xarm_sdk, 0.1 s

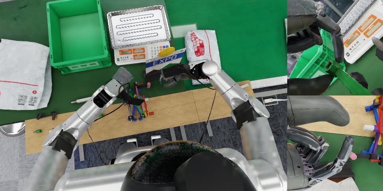R 376 -110 207, -70 55 -45, 69 38 -61, 18, tips 64 141 101, 66 140 131, 26 100 80, 23 99 84, 8 124 87. L 417 75 146, 22 20 -95, -73 69 -2, 17, tips 38 -136 106, 22 -135 144, -11 -109 87, -17 -111 85, -26 -133 88. Camera 155 10 1008, 22 -3 -98, -13 -99 0
right.set_servo_cartesian([376.4, -110.3, 207.1, -126.4, -40.5, 77.5])
right.set_gripper_position(150)
right.move_thumb(64.5, 141.4, 100.6)
right.move_index(66.3, 140.3, 130.6)
right.move_middle(26.1, 100.4, 80.5)
right.move_ring(22.5, 98.8, 84.0)
right.move_little(8.4, 124.1, 87.4)
left.set_servo_cartesian([416.8, 75.3, 146.2, -178.6, 17.3, -133.0])
left.set_gripper_position(140)
left.move_thumb(38.0, -136.0, 105.7)
left.move_index(22.2, -134.5, 144.4)
left.move_middle(-11.1, -108.8, 86.7)
left.move_ring(-17.2, -111.3, 84.9)
left.move_little(-26.2, -132.7, 88.1)

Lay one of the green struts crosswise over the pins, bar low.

right.set_servo_cartesian([376.4, -110.2, 207.1, -126.4, -40.5, 77.5])
right.set_gripper_position(181)
right.move_thumb(64.3, 141.7, 100.2)
right.move_index(66.3, 140.2, 130.6)
right.move_ring(22.5, 98.8, 83.9)
left.set_servo_cartesian([417.0, 76.3, 142.3, -178.5, 17.5, -132.8])
left.set_gripper_position(0)
left.move_thumb(38.0, -135.9, 105.8)
left.move_index(22.2, -134.4, 144.4)
left.move_middle(-11.1, -108.8, 86.6)
